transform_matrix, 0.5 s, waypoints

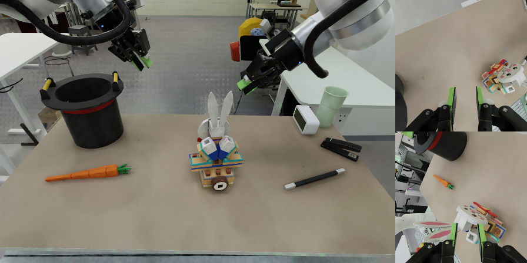R 499 -134 277, 1 73 -68, 49 -60 -63, 30. L 584 163 307, 8 -48 -87, -36 -83 42, 30. Camera -64 7 562, 78 -1 -62, -1 -100 1
right matrix: 0.872 0.490 0.005 0.499 0.332 -0.598 0.730 -0.134 0.361 -0.634 -0.684 0.277; gripper: 0.030
left matrix: 0.928 -0.363 0.078 0.584 -0.284 -0.830 -0.480 0.163 0.239 0.423 -0.874 0.307; gripper: 0.030

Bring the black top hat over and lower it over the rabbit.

right matrix: 0.997 -0.016 0.071 0.560 -0.053 -0.836 0.546 -0.117 0.051 -0.548 -0.835 0.304
left matrix: 0.996 0.084 0.025 0.649 0.087 -0.984 -0.155 0.253 0.012 0.157 -0.988 0.312
